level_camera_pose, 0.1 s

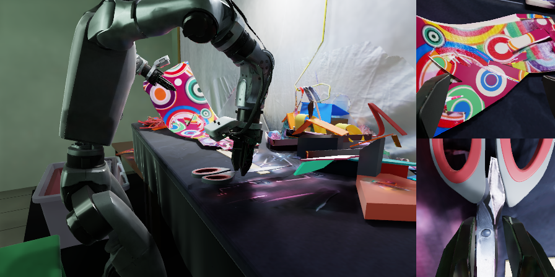R 71 189 569, -12 99 -3, -35 -2 94, 23. L -133 31 1062, 82 57 3, 7 -5 -100, 82. Camera 220, 0 21 98, 100 0 0
R518547392488599497465498594023 L467508516582557503507495400082

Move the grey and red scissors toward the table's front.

R518550389487599495464500593000
